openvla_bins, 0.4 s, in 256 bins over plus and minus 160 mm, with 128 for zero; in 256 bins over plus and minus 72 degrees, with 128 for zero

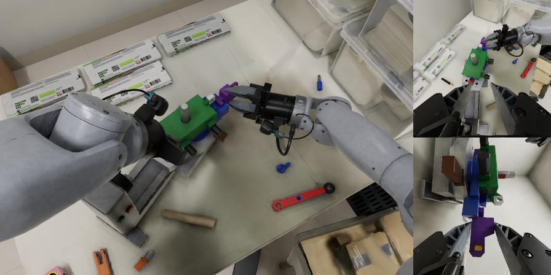R 53 -100 841, -95 -26 14, 0 -46 -89, 40. L -76 5 660, 27 -1 96, 85 47 -23, 38. Camera 809, 0 -46 -89

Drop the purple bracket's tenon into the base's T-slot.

128 130 132 128 128 128 0 128 128 128 128 128 128 121
